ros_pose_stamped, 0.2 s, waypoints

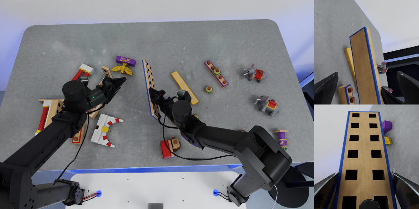R 371 3 139, 78 59 -21, 3 -37 -93, 63. L 385 127 188, 65 -71 -27, -7 -42 91, 76. Camera 5 -8 847, 41 0 -91, -1 -100 0
right_pose: {position: {x: 0.3713, y: 0.0026, z: 0.1394}, orientation: {x: -0.742, y: 0.234, z: -0.367, w: 0.510}}
right_gripper: {position: 0.0631}
left_pose: {position: {x: 0.3854, y: 0.1273, z: 0.1882}, orientation: {x: 0.782, y: 0.158, z: 0.310, w: 0.517}}
left_gripper: {position: 0.0764}

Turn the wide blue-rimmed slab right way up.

right_pose: {position: {x: 0.3688, y: 0.0062, z: 0.1203}, orientation: {x: -0.784, y: 0.226, z: -0.395, w: 0.422}}
right_gripper: {position: 0.0216}
left_pose: {position: {x: 0.3708, y: 0.1566, z: 0.1916}, orientation: {x: 0.836, y: 0.138, z: 0.313, w: 0.429}}
left_gripper: {position: 0.0771}
